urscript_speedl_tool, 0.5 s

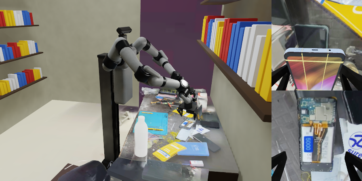R 363 649 1247, 13 97 21, 83 1 -56, 90. L 445 642 1543, 32 93 15, -93 28 25, 76. Base. Camera 725, 0 34 94, 100 0 0

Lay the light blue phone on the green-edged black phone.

speedl(in_tool([0.004, 0.004, 0.069, -0.01, 0.00, 0.00]), a=5) # right
rq_move(0) # right
speedl(in_tool([0.016, 0.001, 0.064, -0.01, 0.00, 0.00]), a=5) # left
rq_move(155) # left
set_base([0.000, 0.000, 0.000])
